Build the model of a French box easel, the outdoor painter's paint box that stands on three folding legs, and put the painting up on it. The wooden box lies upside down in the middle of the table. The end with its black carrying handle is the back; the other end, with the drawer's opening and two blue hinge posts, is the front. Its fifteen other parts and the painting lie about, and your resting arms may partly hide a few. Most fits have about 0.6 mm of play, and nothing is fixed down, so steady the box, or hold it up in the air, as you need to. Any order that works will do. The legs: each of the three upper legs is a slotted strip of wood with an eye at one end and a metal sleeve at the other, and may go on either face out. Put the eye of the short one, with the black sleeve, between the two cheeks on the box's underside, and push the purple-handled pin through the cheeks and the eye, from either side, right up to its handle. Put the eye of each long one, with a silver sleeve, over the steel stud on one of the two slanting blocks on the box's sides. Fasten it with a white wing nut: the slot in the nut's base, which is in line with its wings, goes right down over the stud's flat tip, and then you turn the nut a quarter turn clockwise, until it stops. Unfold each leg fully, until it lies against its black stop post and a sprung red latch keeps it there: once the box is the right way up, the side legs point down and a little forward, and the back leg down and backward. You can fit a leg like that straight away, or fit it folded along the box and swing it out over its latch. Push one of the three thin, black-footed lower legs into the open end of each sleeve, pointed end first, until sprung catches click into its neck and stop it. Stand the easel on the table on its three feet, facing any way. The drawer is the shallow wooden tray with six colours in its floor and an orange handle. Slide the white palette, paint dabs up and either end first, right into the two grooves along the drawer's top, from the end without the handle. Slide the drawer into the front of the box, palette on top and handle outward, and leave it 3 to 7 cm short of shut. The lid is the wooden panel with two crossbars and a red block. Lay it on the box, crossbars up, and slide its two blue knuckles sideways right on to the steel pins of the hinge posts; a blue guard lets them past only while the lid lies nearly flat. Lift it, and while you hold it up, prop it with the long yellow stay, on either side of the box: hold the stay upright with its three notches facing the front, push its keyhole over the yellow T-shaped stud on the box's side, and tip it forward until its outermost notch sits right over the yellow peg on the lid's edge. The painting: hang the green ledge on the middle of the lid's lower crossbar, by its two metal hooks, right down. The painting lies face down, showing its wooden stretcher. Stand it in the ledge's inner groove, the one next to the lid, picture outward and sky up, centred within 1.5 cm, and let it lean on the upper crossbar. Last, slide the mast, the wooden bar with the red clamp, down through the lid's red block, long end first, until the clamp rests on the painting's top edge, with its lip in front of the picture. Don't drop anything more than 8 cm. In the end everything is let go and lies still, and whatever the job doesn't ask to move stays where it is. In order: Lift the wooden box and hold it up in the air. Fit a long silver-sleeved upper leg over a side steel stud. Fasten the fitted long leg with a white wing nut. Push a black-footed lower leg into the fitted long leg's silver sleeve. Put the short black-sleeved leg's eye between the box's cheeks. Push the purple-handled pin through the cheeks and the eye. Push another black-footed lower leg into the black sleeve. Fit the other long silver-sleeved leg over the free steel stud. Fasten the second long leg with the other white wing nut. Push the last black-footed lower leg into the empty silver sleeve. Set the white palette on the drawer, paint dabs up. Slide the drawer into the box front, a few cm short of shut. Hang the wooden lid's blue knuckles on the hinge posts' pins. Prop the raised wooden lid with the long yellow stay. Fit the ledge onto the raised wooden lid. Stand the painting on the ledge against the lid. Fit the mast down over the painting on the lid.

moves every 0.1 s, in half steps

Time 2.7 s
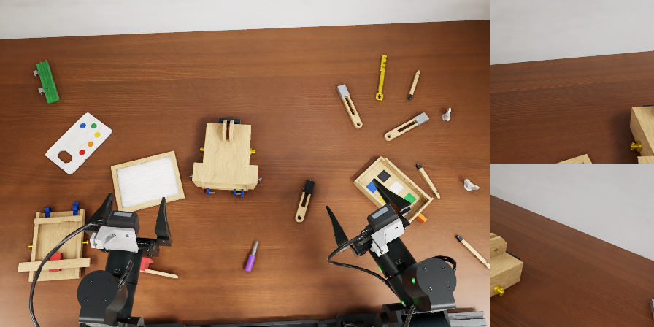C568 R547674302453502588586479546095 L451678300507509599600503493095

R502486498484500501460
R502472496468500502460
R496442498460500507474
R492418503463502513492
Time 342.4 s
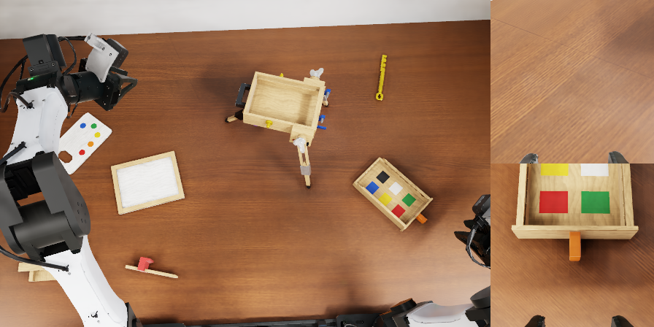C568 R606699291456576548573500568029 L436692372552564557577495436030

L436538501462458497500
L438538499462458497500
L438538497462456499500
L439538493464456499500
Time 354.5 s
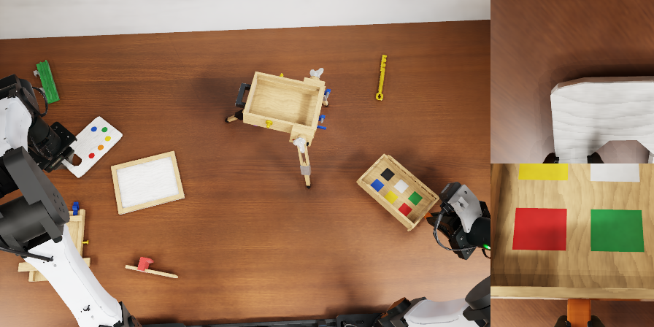C568 R596707299451575543571506570008 L398720333502600493566504575013

R489418493509480489493 L586424528514536505490
R478420498509476491493 L580428522514534505490
R464424501509474491493 L579434516514534503490
R452430502509472491493 L581438514514534503490
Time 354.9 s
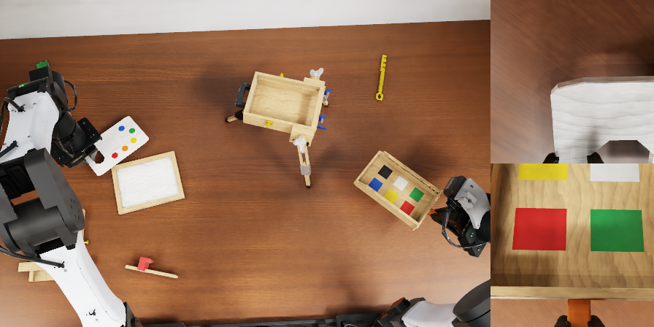C568 R591695298446575538563505577008 L413716333501600493577503563013

R446434500509472491493 L579440512514534503490
R440442499510472493493 L581442510514536503490
R431450495508472495493 L583444506516536503490
R429456493506472496493 L578446502516536503490
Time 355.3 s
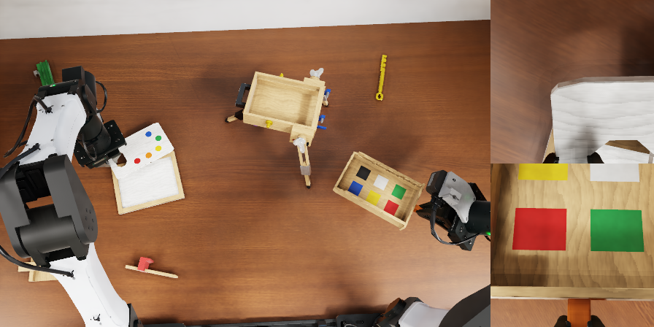C568 R580687297442575530550504587008 L426714331501600493587503549013

R425472492506472496493 L578448496514536501490
R421486488506472498493 L580450494514536501490
R423498484502476500493 L576452494514534501490
R426524478500480502493 L575454490516536501490
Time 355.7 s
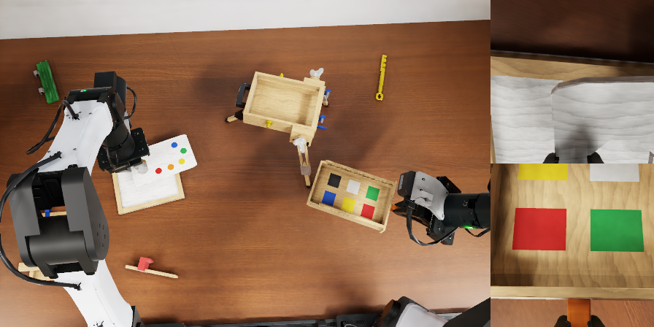C568 R568685297439576522533499594008 L439713327500600493594503533013

R430544475498484504493 L573456484516536499490
R434550471496488504493 L569458483514536499490
R442558470496492506493 L567460481514536499490
R447564468496496506493 L569462479514536499490
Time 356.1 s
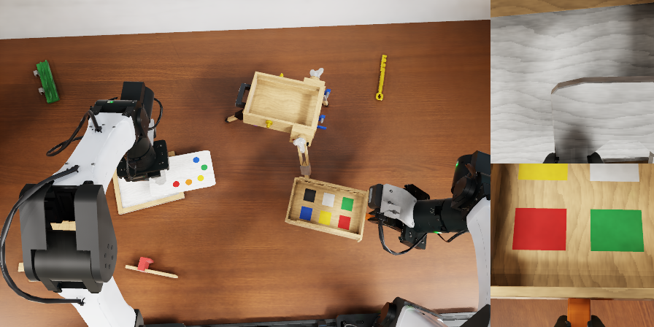C568 R559695295439577517524497597008 L450712321499600494599502516013

R451564468494496506493 L564464477514534499490
R455564463494498506493 L562466473514536497490
R459568461495500508493 L560468469514536497490
R463566459495502508493 L558468470514536497490
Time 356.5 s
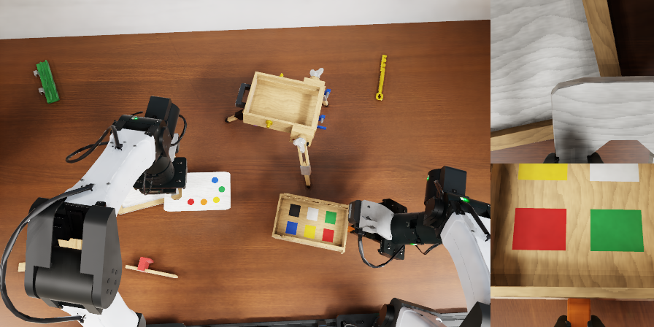C568 R554707291438577515521498598008 L459712313498600494600502499013

R471550466495502508493 L560472465514538497490
R480534475495504508493 L561474457514540495490
R487520483495504508493 L549476464512534495490
R487522483495502508493 L533472487512522495490
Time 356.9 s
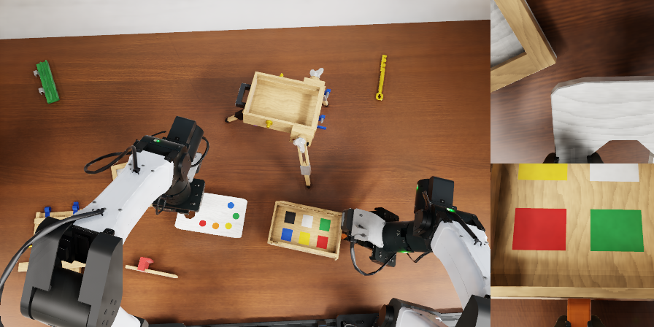C568 R552713289438577515522498598008 L467713305497600495598502482013

R487526485497500508493 L519472509512512495490
R487530483496500506493 L513470515512508495490
R487532481494500506493 L513470515512506495490
R487524481494500506493 L513470515512506495490
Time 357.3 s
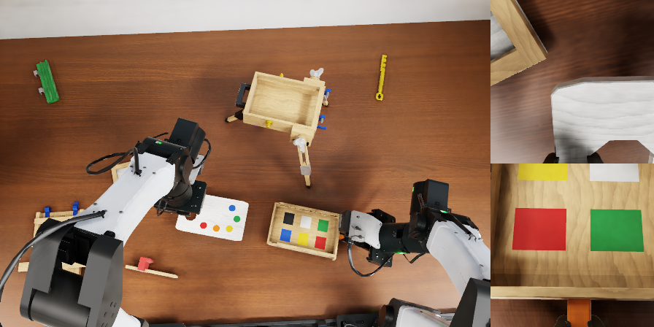C568 R552717290438577515522498598008 L467712304497600495598502480013

R489518481494502506493 L513470515512506495490
R489514481496502506493 L541474507512504495490
R491512483496500506493 L568482499508502495490
R489510481494500506493 L564488499506500498490
